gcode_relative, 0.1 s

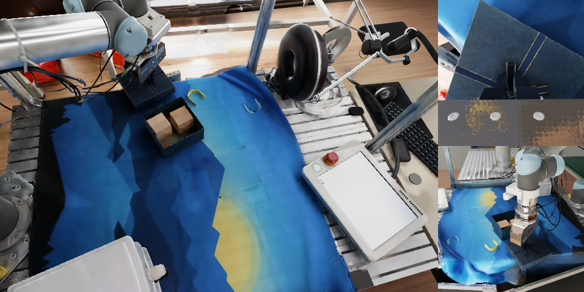R 450 385 60, 0 0 -100, -67 -74 0, 9. Camera 478 -272 815, 17 43 -89, 97 -24 7

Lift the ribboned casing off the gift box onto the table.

G91 G1 X-0.2 Y0.5 Z-2.3 A0.0 B0.0 C0.0 S3.4
